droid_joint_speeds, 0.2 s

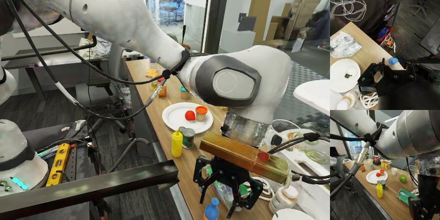R joints -19 32 -8 -89 -23 108 -60, 531 -374 89, -36 -30 -88, -66 75 2, 55. Camera 361 -532 505, 25 77 -59, 95 -31 0

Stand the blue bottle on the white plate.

[0.01, 0.08, -0.02, -0.03, 0.00, 0.10, 0.04, 0.33]
